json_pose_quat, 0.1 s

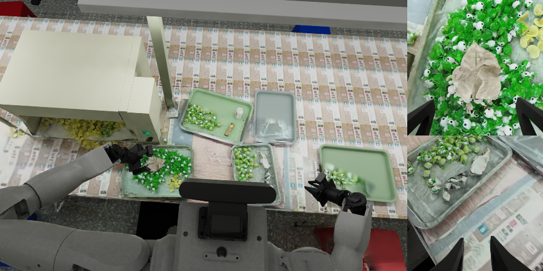R 337 -404 154, 45 55 -70, 77 -64 0, 26. L 413 318 94, 16 -47 -87, -95 -32 0, 83. Camera 40 46 1297, 40 1 -92, 7 -100 2
{"right": {"position": [0.337, -0.404, 0.154], "rotation": [0.165, -0.835, -0.394, -0.348], "gripper": 0.026}, "left": {"position": [0.413, 0.318, 0.094], "rotation": [0.152, 0.785, -0.563, 0.209], "gripper": 0.083}}

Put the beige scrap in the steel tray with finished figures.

{"right": {"gripper": 0.028}, "left": {"position": [0.417, 0.306, 0.078], "rotation": [0.151, 0.784, -0.563, 0.214], "gripper": 0.084}}
